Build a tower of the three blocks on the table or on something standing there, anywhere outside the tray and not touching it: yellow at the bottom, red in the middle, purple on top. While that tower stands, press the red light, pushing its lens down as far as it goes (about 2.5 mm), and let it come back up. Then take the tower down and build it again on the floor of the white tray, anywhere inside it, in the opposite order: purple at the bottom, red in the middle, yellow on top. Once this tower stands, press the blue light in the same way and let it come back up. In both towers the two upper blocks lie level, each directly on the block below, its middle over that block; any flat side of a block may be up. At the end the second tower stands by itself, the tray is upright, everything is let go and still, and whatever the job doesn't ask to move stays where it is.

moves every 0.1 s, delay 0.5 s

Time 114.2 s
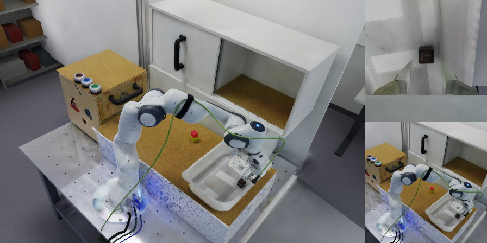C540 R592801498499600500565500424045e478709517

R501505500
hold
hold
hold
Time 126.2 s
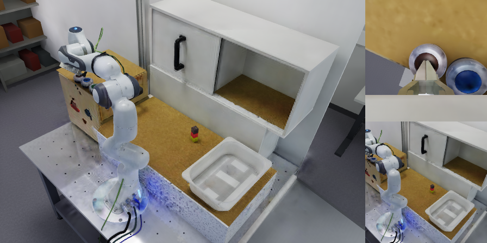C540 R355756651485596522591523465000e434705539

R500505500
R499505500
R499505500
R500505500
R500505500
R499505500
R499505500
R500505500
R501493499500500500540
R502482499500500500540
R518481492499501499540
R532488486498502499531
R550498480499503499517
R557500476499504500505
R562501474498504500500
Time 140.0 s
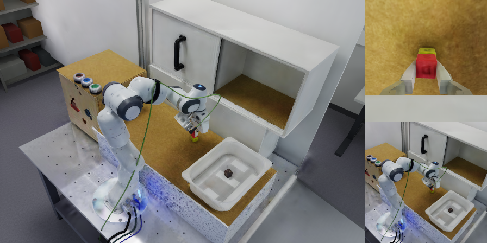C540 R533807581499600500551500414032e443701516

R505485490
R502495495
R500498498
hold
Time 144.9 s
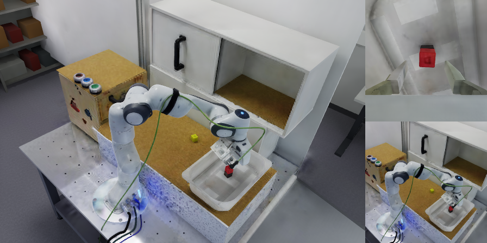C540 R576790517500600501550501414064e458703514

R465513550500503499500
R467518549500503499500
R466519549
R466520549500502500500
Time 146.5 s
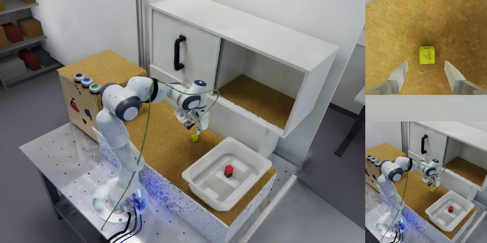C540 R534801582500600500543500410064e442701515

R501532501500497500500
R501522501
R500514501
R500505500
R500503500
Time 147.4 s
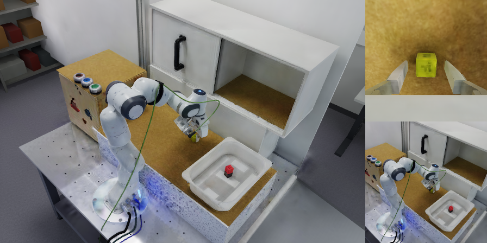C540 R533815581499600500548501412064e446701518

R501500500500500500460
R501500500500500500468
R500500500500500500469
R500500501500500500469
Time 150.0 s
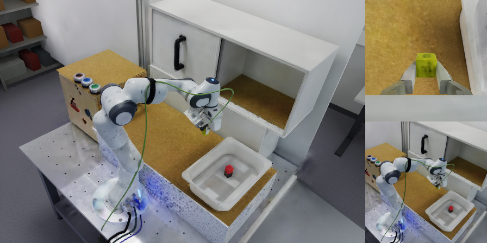C540 R550783556500600501548501413032e441701510

R533511453
R530516458
R519525475
R510530488
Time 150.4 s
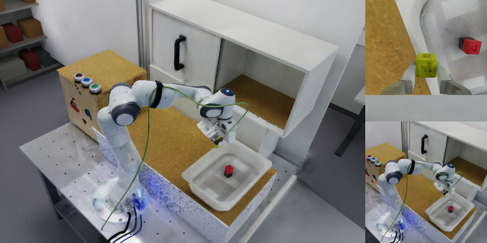C540 R565783532499600500548500413032e448702511

R502524500
R501516500
R501505500
R501502500
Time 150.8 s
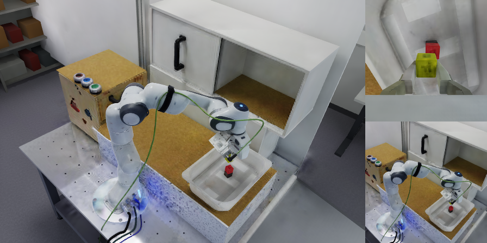C540 R576790514499600500549500413032e458703513

hold
hold
R501500500500499500533
R501500500500499500533
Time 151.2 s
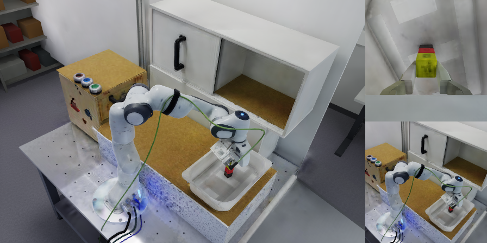C540 R577798514499600500549500413032e461703514

R500485500500500500525
R500470500500500500506
R490453508500499500500
R480450516500498501500
R466460530500497501500
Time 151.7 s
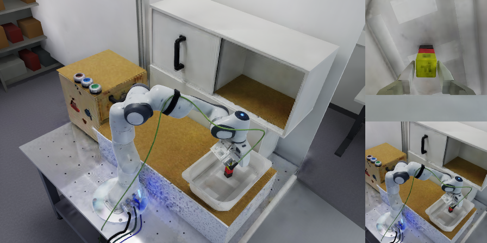C540 R577798514499600500550500413058e461703514

R458472536500497500500
R452485542500497500500
R450490542500497500500
R451492542500496500500
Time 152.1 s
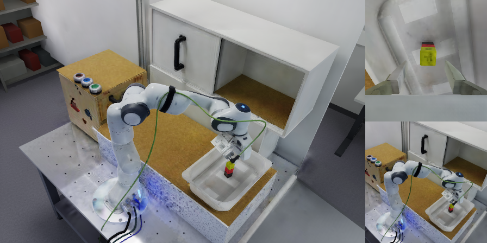C540 R574781518500600501551501414064e454702512

R451492543500496499500
R451492543500496500500
R451492543500496500500
R451492542500496500500
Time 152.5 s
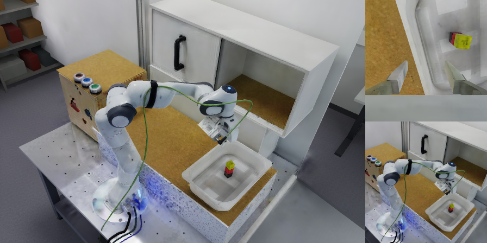C540 R555772535499600502556502417064e439702507

R450491542501496500500
R449491541501495500500
R450491540501495500500
R448492539500495500500
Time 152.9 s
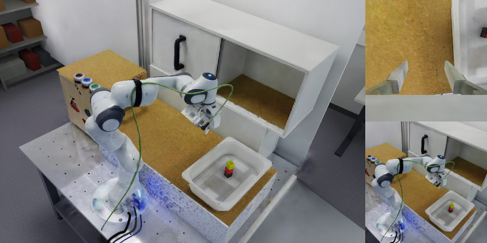C540 R534768554499600502562502421064e426704502

R447491537500495501500
R446491536501495501500
R446491535501495500500
R444491533501495500500
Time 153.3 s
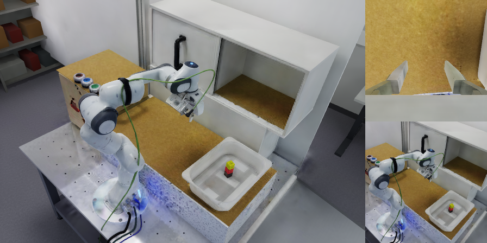C540 R513764572499600503568503427064e419707498

R443491532500495500500
R444490530500495500500
R444490530500495500500
R442490529501496500500
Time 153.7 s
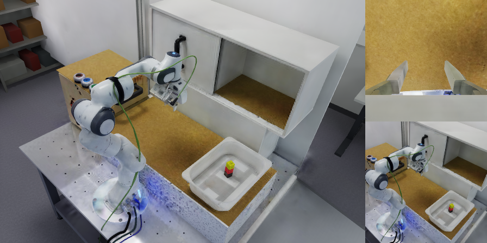C540 R490760589498600504574504433064e415709495

R442491528501496501500
R441491526500495501500
R441491525500495500500
R440490524500496500500
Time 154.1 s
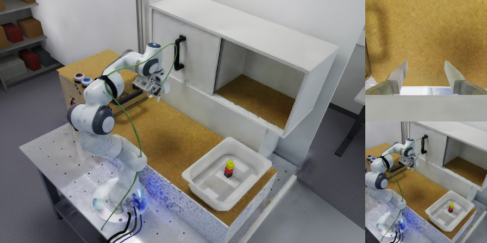C540 R465756602498600505580505440064e414710494

R439491522500496500500
R440491522500496500500
R440491522500496500500
R439490522500496500500
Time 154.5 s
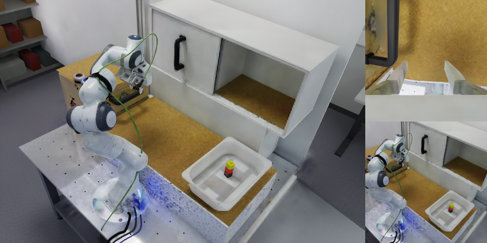C540 R440752614497600506584506446064e415709495

R439491522500496500500
R440491523500497500500
R441492524500498500500
R444494522500498500500
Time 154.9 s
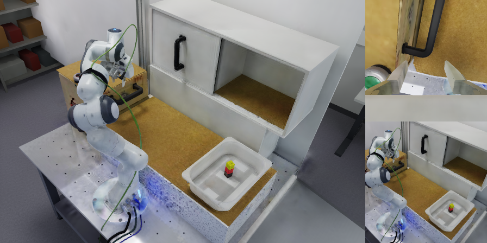C540 R413749623497600507588506452064e417707502

R448495520500498500500
R463500515
R474503512500499499500
R490504506
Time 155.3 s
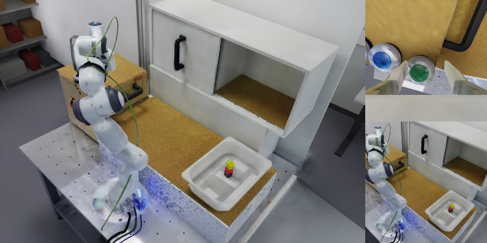C540 R387745632495600507590507457064e422704514

R496500502
R502498499
hold
hold
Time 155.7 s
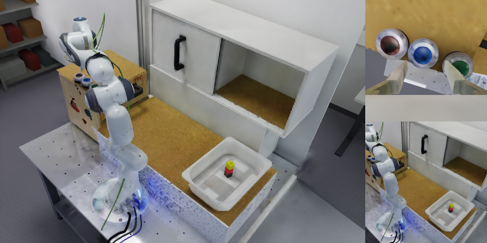C540 R370745638495600507591507460064e429703529

hold
hold
hold
hold
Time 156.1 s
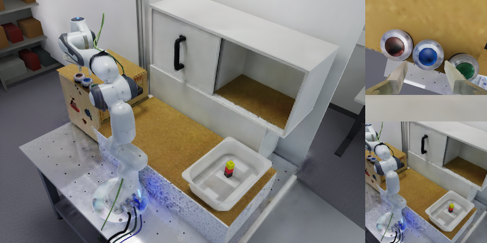C540 R369745639496600507591507460064e432704533

hold
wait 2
R500504500500500500460
R500508500500500500460
R500514501501500500460
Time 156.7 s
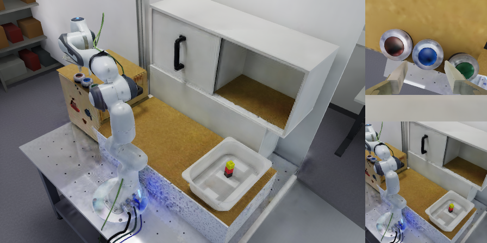C540 R369745639496600507591507460064e432704533

R499516501501500500471
R499517500500500500486
R499516500
R500513501
R500511501
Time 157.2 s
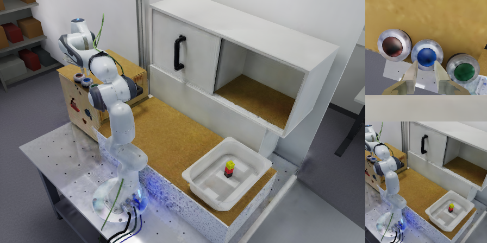C540 R369748638496600507591507460014e431704532

R499509500
R499508500
R499506500
R499506500
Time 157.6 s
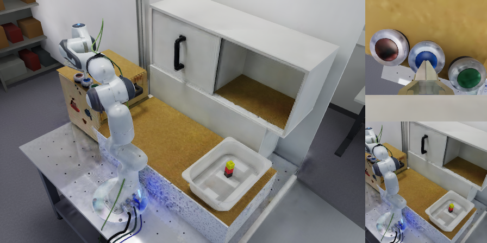C540 R369755638496600506591506460000e429703530

R499506500
R499506500
R499506500
R499506500
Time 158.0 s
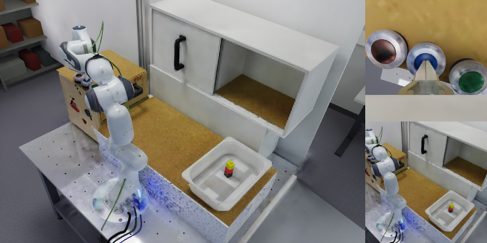C540 R369756638496600507591507460000e429703529

R499506500
R499506500
R499506500
R499506500
R499506500
R499506500
R499506500
R499490500500500500540
R499474500500500500540
R508459495500500500540
R518458490499500501540
R523473488500500500533
R520486487500500500515
R510498493
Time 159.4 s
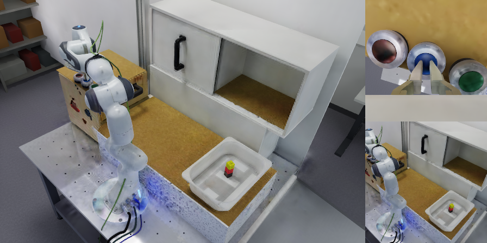C540 R369752639496600508591507460033e428703528

R503501499
R499501501
hold
hold
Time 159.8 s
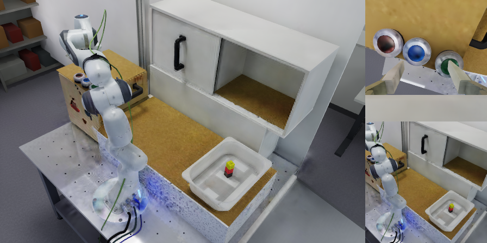C540 R377739634496600507591507459078e426703524

hold
hold
hold
hold
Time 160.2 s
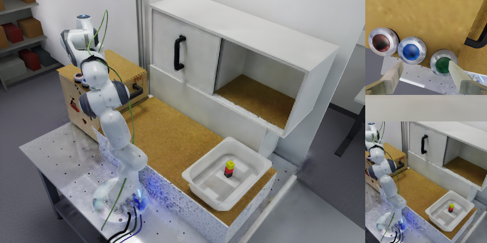C540 R378739634495600507591507460078e424704521

hold
hold
hold
hold
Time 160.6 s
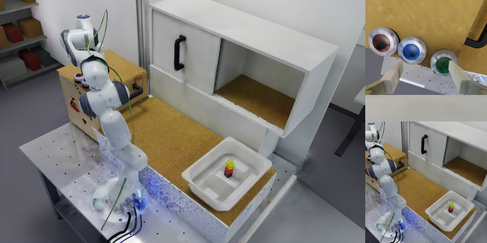C540 R378739634495600507591507460078e424703521

hold
hold
hold
hold
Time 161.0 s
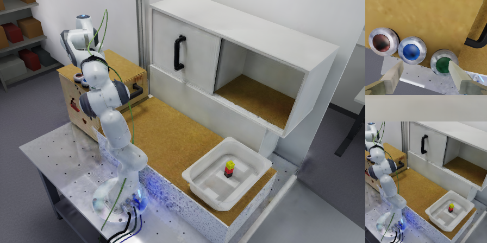C540 R378739634495600507591507460078e424703521

hold
hold
hold
hold
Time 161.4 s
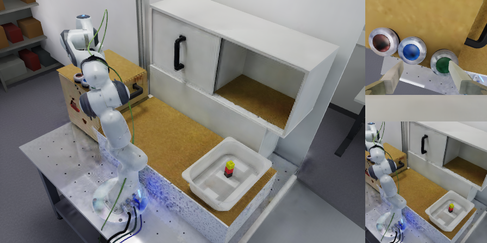C540 R378739634495600507591507460078e424703521

done
